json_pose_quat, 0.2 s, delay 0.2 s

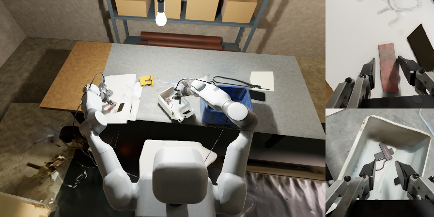R 718 -12 133, 36 44 -83, 82 -57 5, 36. L 703 462 38, 29 -17 -94, -50 -87 0, 39. Camera -115 38 1240, 55 2 -84, 3 -100 -1
{"right": {"position": [0.718, -0.012, 0.133], "rotation": [0.113, -0.842, -0.452, -0.272], "gripper": 0.036}, "left": {"position": [0.703, 0.462, 0.038], "rotation": [0.045, 0.951, -0.256, 0.167], "gripper": 0.039}}

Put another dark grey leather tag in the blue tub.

{"right": {"position": [0.742, 0.017, 0.083], "rotation": [0.126, -0.824, -0.473, -0.286]}, "left": {"position": [0.692, 0.463, 0.070], "rotation": [0.051, 0.946, -0.254, 0.193], "gripper": 0.040}}
